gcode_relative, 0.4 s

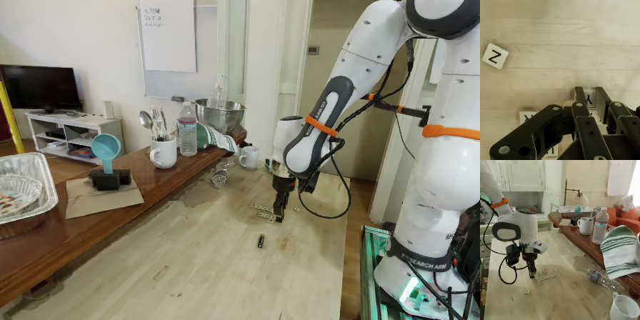R 361 -95 13, 0 0 -100, 1 100 0, 17. Camera 224 637 525, 34 -86 -39, -92 -39 4

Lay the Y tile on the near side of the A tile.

G91 G1 X-0.4 Y1.7 Z1.8 A0.1 B0.0 C0.4 S30.5
